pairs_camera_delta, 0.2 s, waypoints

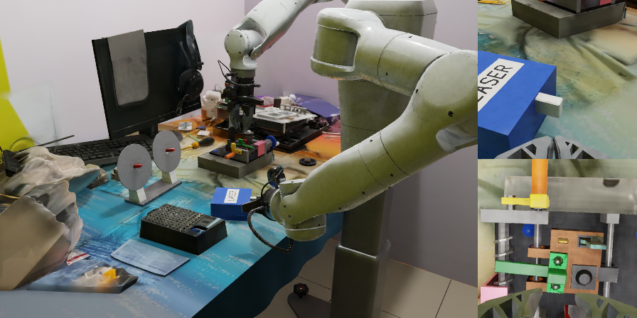R 9 -100 1322, -4 95 32, -79 -23 57, 22. L 59 104 1007, -22 6 97, 97 -9 22, 0. Camera 522, -1 -93 -36

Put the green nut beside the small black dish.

R: position x=+0 y=+10 z=+2 rotation rx=-0.5 ry=+1.9 rz=+0.7 grip=+2 | L: position x=+0 y=+0 z=+0
